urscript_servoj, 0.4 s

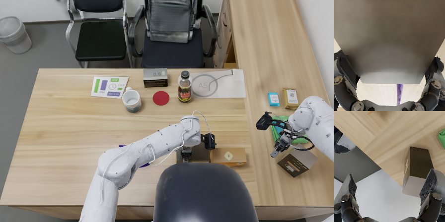R joints 39 -37 -51 -76 22 -39 75, 420 -402 210, -16 12 -98, 74 -64 -20, 110. L joints 7 -93 6 -54 19 -31 -73, 447 -27 83, 1 2 -100, -100 0 -1, 113. Camera 67 32 1214, 46 2 -89, 1 -100 -2
servoj([0.6789, -0.6403, -0.8972, -1.3212, 0.3789, -0.6747, 1.3136]) # right
rq_move(21) # right
servoj([0.1222, -1.6200, 0.1084, -0.9463, 0.3349, -0.5422, -1.2805]) # left
rq_move(16) # left

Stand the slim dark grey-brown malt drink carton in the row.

servoj([0.7384, -0.5309, -0.9290, -1.3303, 0.2155, -0.6650, 1.2657]) # right
rq_move(23) # right
servoj([0.1185, -1.6283, 0.1202, -0.9343, 0.3274, -0.5485, -1.2771]) # left
rq_move(102) # left
